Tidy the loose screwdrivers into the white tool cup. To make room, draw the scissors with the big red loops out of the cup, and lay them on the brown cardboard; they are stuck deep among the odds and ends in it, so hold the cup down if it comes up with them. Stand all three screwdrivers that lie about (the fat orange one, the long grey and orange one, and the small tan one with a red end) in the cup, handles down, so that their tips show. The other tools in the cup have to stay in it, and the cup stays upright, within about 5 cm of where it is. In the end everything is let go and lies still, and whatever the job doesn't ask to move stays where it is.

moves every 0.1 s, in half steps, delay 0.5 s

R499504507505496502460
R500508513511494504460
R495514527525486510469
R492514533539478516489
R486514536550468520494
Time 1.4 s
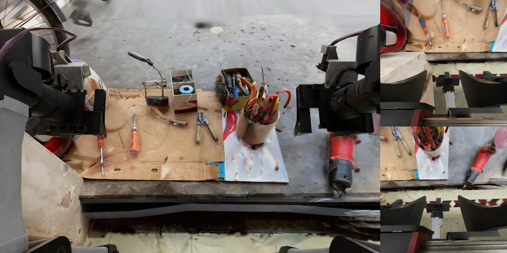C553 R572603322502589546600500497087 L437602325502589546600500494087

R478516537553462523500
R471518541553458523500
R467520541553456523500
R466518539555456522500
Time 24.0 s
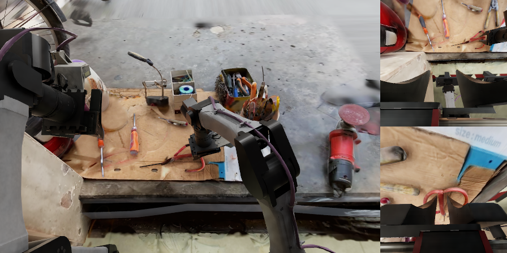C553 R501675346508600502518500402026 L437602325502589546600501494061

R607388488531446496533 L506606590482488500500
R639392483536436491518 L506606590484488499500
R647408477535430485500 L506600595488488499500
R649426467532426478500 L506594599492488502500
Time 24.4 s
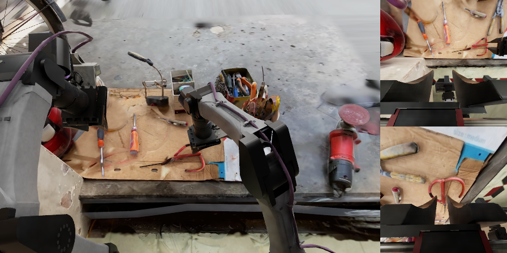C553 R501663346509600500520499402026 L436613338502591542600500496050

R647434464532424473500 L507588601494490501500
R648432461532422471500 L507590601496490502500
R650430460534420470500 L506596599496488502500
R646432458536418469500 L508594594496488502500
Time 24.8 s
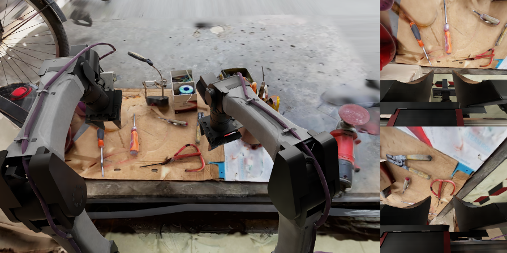C553 R514646345505598518540515410059 L437632353501595531600499501050

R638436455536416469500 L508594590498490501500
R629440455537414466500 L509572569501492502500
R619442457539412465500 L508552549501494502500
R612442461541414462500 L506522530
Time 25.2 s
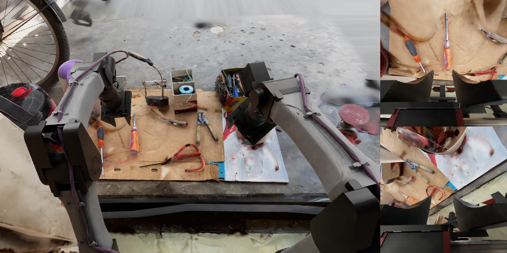C553 R537633343503591540567528431059 L437649369499597526600499506050

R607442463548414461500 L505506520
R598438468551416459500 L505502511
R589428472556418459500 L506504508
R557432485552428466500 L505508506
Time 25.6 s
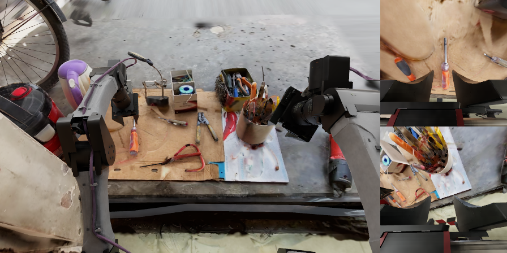C553 R564620339500580560587529461059 L437664381498597523599500511050

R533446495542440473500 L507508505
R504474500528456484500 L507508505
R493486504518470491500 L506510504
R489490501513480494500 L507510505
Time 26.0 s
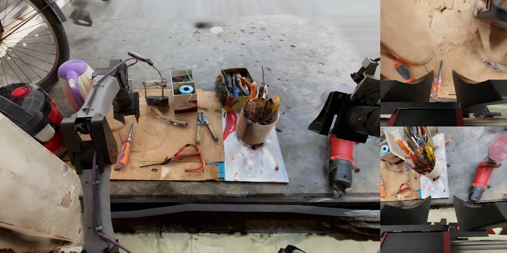C553 R587612333492567574598518494059 L437665384497597525599500512050

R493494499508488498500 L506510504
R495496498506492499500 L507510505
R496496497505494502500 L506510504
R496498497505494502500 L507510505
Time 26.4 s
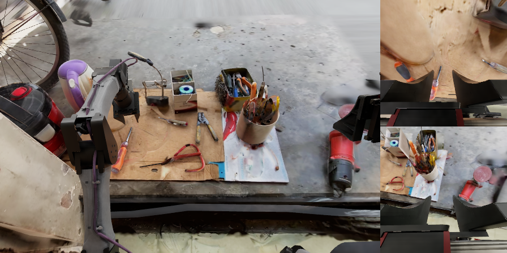C553 R595605332481555582598505519059 L437665384497597525599500512050

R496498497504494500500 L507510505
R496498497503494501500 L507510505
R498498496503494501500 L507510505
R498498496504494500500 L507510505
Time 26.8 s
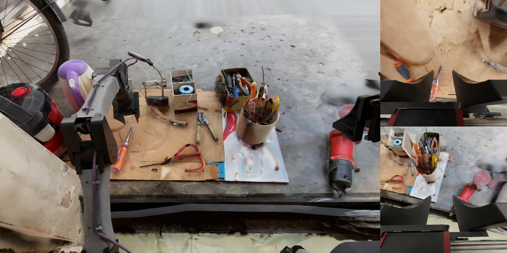C553 R594604332479553582597503523059 L437665384497597525599500512050

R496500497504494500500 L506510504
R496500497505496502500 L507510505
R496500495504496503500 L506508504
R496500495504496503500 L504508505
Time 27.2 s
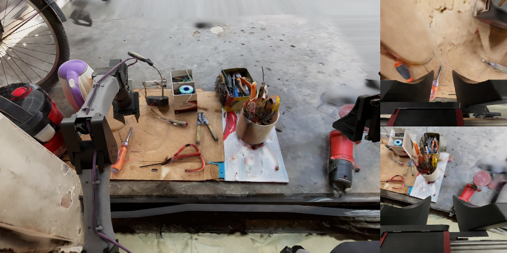C553 R594604332478553582597503524059 L437665384497597525599500512050

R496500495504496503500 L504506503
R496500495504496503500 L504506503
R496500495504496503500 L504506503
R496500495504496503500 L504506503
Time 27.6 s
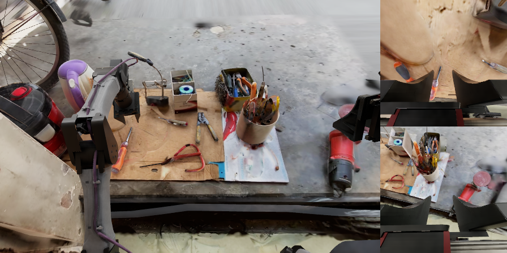C553 R594604332478553582597502524059 L437665384497597524599500512050

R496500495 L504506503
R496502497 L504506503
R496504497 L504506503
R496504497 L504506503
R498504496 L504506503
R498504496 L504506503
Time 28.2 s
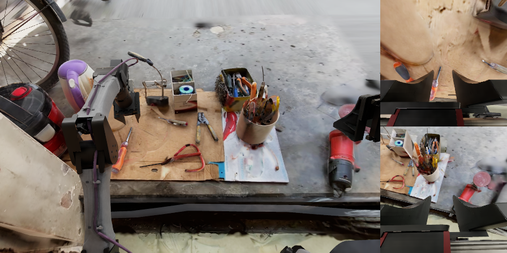C553 R594604332478552582597503525059 L437665384497597524599500512050

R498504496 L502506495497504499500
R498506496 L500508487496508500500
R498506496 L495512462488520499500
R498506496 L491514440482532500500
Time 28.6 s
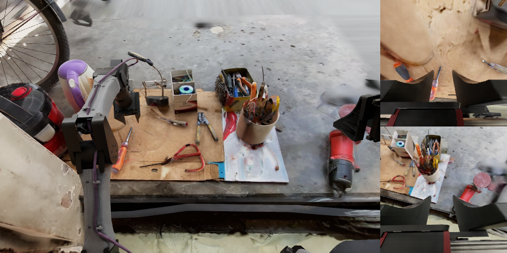C553 R594603332477551583597503525059 L437665384497597524599500512050

R498506496 L486504431482540500500
R496506497 L485480434488544497500
R496506497 L484464450496538495500
R496504497 L485462465498530496500
L491468478500520496500
L496474487503514496500
L497476490505508496500
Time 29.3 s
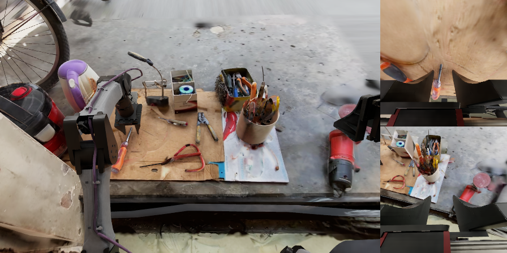C553 R594603332477551583597503526059 L437673374498599510600502499050

L499472494505506496500
L498468496506504495500
L499468498507504496500
L499468498507502496500
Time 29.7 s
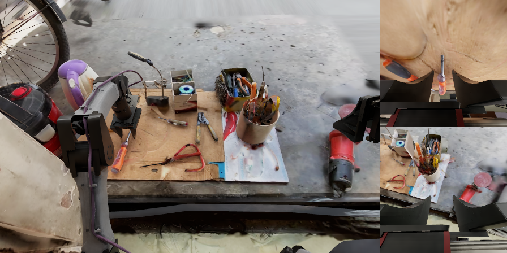C553 R594604332476551582597503526059 L436672369500600507599501486050

L497468499507502496500
L497468499507502496500
L499470498507502496500
L499470498507502496500
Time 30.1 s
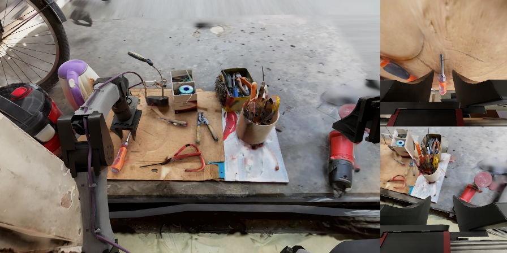C553 R594604332476552582597504526059 L436673368500600506599501485050

L497468499507502496500
L499470498507502496500
L499470498507502496500
L499470498507502496500
L499470498507502496500
L499470498507502496500
L498474501507502496500
L498484501
hold
L501506497
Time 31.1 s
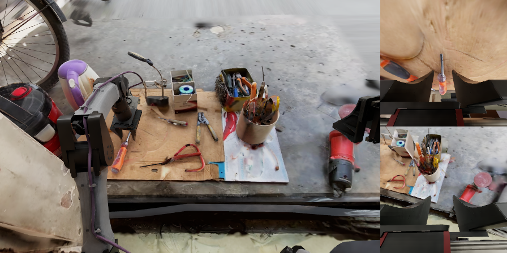C553 R594604332476551583597503526059 L436672368500600506599501485050

L499506498
L499504498
L500504500
L500504500
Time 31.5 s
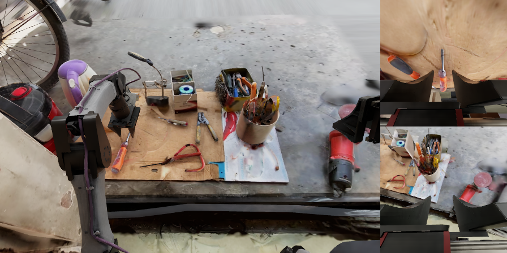C553 R594604332476551583597503526059 L435668368501600510599500484050

L499510498497502499486
L498516496497502499486
L497520495497502499492
L498526492
L496522493
L497520495
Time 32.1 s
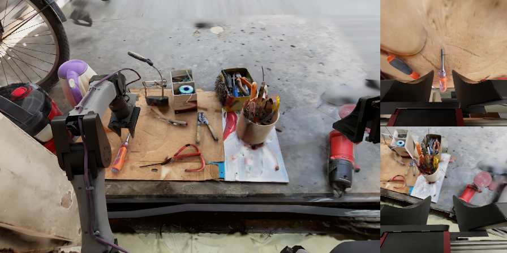C553 R594604332476551583597503526059 L435668368501600509599500484047

L498520496
L499520494
L501520493
L500520491
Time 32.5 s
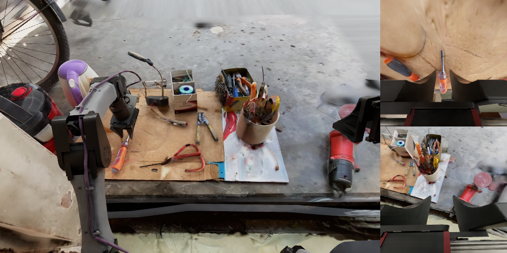C553 R594604332476551583597503526059 L435670367501600509599500484036

L501516493
L500518491
L499522489
L501526488
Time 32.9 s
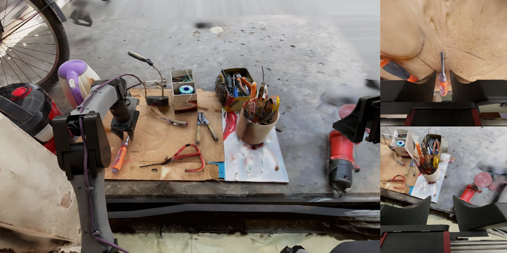C553 R594604332476551583597503526059 L435673367501600509599500484036

L500532487
L501538484495500498500
L500500500500500500500
L500500500500500500500
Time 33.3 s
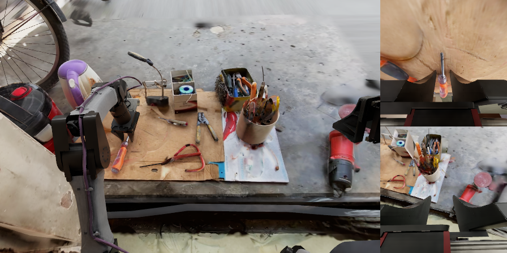C553 R594604332476551583597503526059 L435674367501599510599500484036

hold
hold
hold
L499502503500500500464
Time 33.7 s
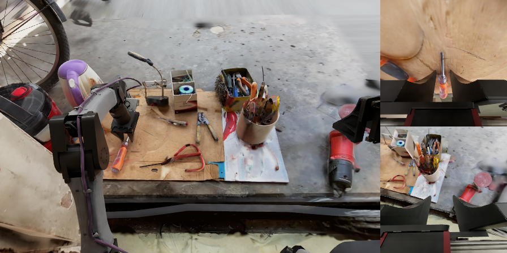C553 R594604332476551583597503526059 L435674367501599513599501484036

L500502504500500500464
L503490505500500500484
L503478505500500500495
L505448506501500502495
L508422512503500501495
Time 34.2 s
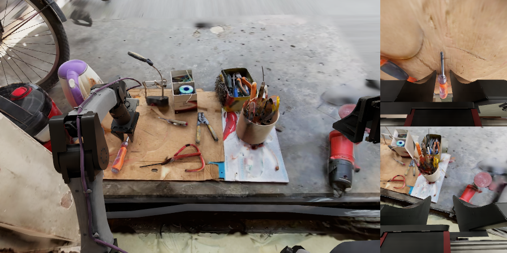C553 R594604332476551583597503526059 L435674366501599513599501484026

L507422519507500501495
L506434522510500502495
L505458515507498501495
L505472511
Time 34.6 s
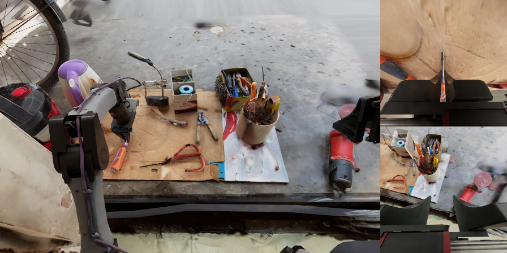C553 R594604332476551583597503526059 L435673365502599510599500484006

L504480509
L504482509
L504482509
L504482509
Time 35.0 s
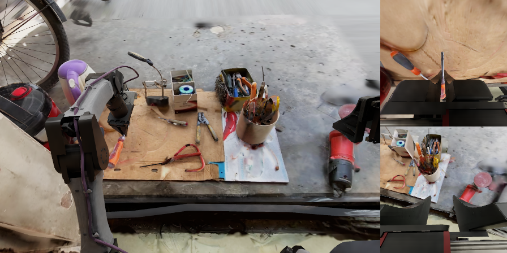C553 R594604332476551583597503526059 L435664366502599511599500484006

L504482509
L504482509
L504482509
L506484508
L505484506
L505486506
L505486506
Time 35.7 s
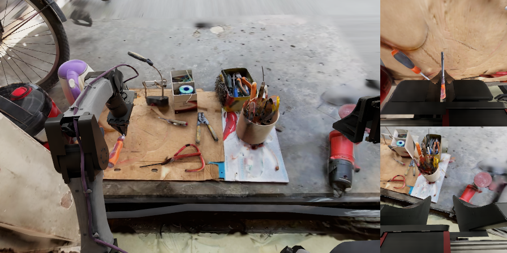C553 R594604332476551583597503526059 L435663366502599511599500484006

L505486506
L505486506
L505486506
L505488506
L504490503
L501494502
L500496500
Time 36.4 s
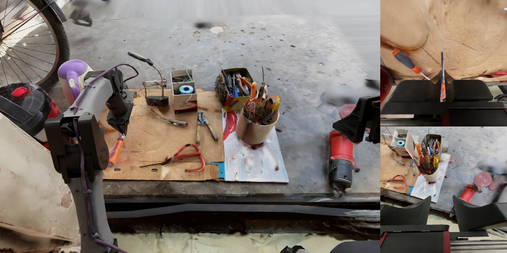C553 R594604332476551583597503526059 L435662366502599511599500484006

L500496500
L500496500
L500496500
L500496500
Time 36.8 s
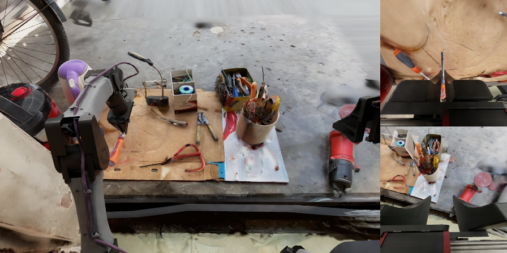C553 R594604332476551582597503526059 L436661367502599512599500484006

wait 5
L515490499503500501495
L531480500506500499495
L570456497516500497495
L601440493524500495495
L623432487528498493495
L631434485530496492495
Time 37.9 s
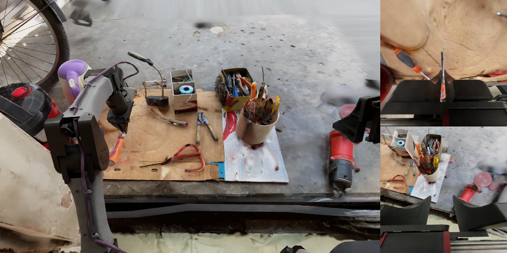C553 R594604332476551582597503526059 L436661367502599513599500484006

L627444482527494491495
L623454482525492492495
L619458484526490494495
L617458485528490493495
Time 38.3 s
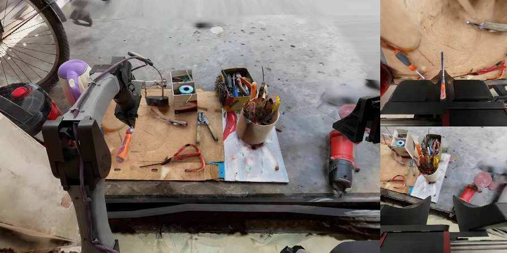C553 R594604332476551582597503526059 L449650368503597526598501482006

L617456485530490492495
L616454488532488493495
L619454489534488492495
L618456491535488494495
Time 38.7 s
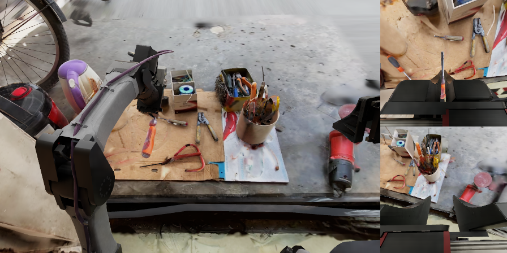C553 R594604332476551582597503526059 L476634367510587548598500479006

L617454494537488493495
L615448497539486494495
L616438506545486491495
L618434514547486491495
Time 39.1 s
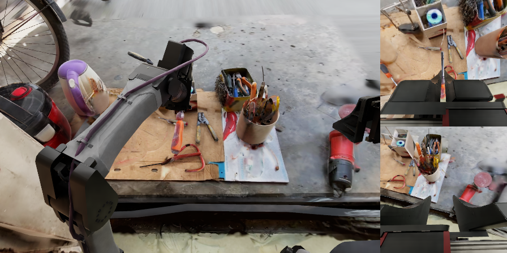C553 R594604332476551582597503526059 L497622365516575564598498478006

L619450520546486493495
L621472523542486499495
L622482527544486503495
L624482531548488508495
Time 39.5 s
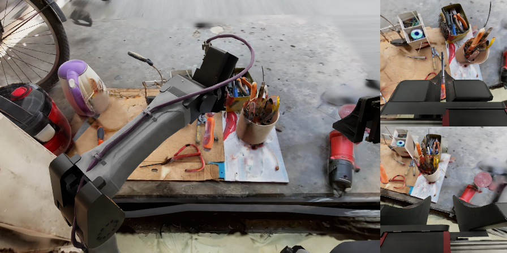C553 R594604332476551582597503526059 L520610361521558579597496477006

L609488540548488512495
L593502548545486518495
L550536556528486522495
L518566560514488524495
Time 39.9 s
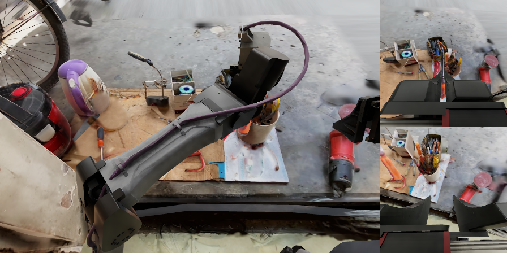C553 R594604332476551582597503526059 L543593360526529592597489476006

L499572552504492522495
L495566545501496515495
L492564539498496514495
L498570532496496515495
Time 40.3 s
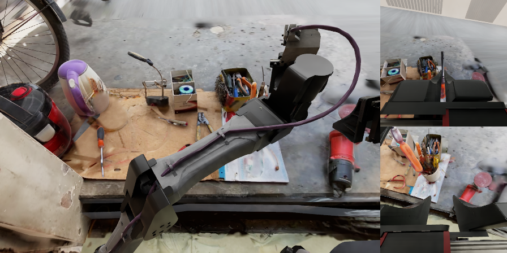C553 R594604332476551582597503526059 L563582364524500597596489476006

L505564524496498515495
L508562521496500515495
L508562521496500515495
L508562521495500513495
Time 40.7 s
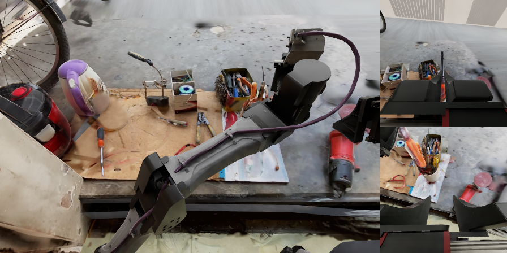C553 R594604332476551582597503526059 L564584368521495598597493478006

L508562521495500513495
L508560521495500513495
L508560521495500513495
L508560521495500513495
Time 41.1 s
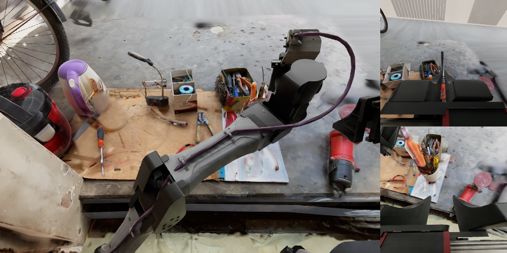C553 R594604332476551582597503526059 L563584369520495598598494479006

L508560521495500513495
L508560521495500513495
L508558521495500513495
L508550516496500511495
L507534510498500505495
L506516504
L505508502
L504510503
L504510503
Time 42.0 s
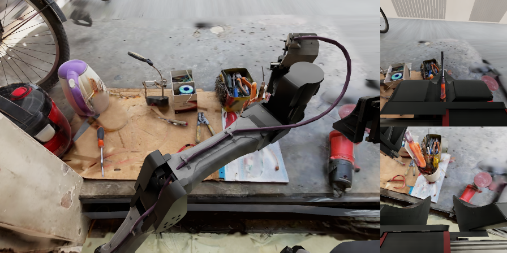C553 R594604332476551582597503526059 L563589370520497598598498480006

L504510503
L505510502
L505510502
L504510503
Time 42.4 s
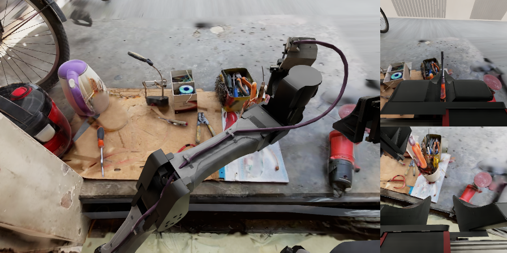C553 R594604332476551582597503526059 L563591371520497598598498480006

L503510501
L504510503
L504510503
L503508501
L503508501
L501516506
L498524510496500500495
L493538517493500499495
L489550523491500495495
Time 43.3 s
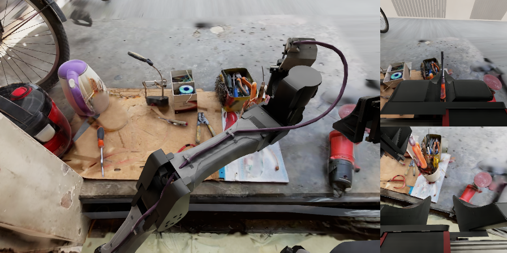C553 R594604332476551582597503526059 L563591371520497598598498480006

L488560526490500494495
L488554526490500489495
L492548520492500488495
L494548516495500489495
L497548512496502491495
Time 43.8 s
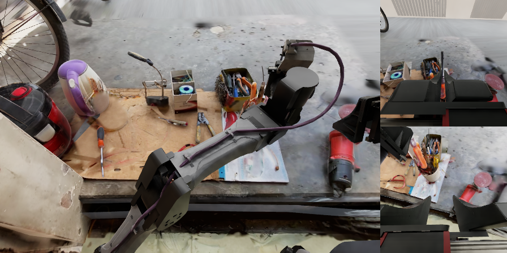C553 R594604332476551582597503526059 L562595373520499598598499480006

L498550510496502493495
L499546507
L501544506
L502540504
